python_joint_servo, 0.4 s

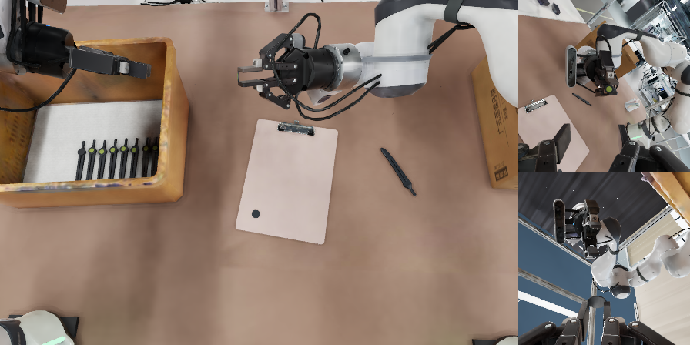R joints 7 50 29 -89 93 89 -6, 479 40 353, -39 83 40, -71 0 -70, 20. L joints -13 -5 1 -132 -79 111 68, 474 210 378, -1 -94 -34, -58 -27 77, 56. Camera 134 -24 853, 33 7 -94, 4 -100 -6
right.servo_j([0.122, 0.870, 0.498, -1.552, 1.616, 1.560, -0.099])
right.gripper.move(0.020)
left.servo_j([-0.228, -0.093, 0.022, -2.307, -1.377, 1.935, 1.182])
left.gripper.move(0.056)

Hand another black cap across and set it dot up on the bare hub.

right.servo_j([0.125, 0.912, 0.502, -1.505, 1.632, 1.556, -0.121])
right.gripper.move(0.000)
left.servo_j([-0.319, 0.156, -0.069, -2.205, -1.779, 1.935, 1.585])
